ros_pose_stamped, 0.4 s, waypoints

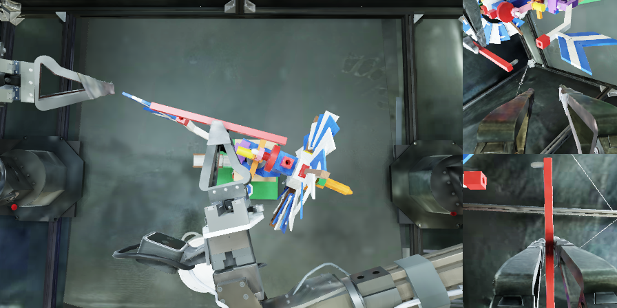R 58 16 371, 97 25 -5, 4 7 100, 7. L 112 163 361, 1 -81 -58, 31 56 -77, 25. Camera 2 -4 694, 9 2 -100, 1 -100 -2
right_pose: {position: {x: 0.0580, y: 0.0162, z: 0.3708}, orientation: {x: 0.426, y: 0.587, z: 0.533, w: 0.436}}
right_gripper: {position: 0.0075}
left_pose: {position: {x: 0.1119, y: 0.1629, z: 0.3614}, orientation: {x: 0.136, y: 0.880, z: -0.450, w: 0.074}}
left_gripper: {position: 0.0251}

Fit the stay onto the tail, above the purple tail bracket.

right_pose: {position: {x: 0.0547, y: 0.0111, z: 0.3546}, orientation: {x: 0.442, y: 0.576, z: 0.507, w: 0.464}}
right_gripper: {position: 0.0000}
left_pose: {position: {x: 0.1118, y: 0.1627, z: 0.3611}, orientation: {x: 0.136, y: 0.880, z: -0.449, w: 0.074}}
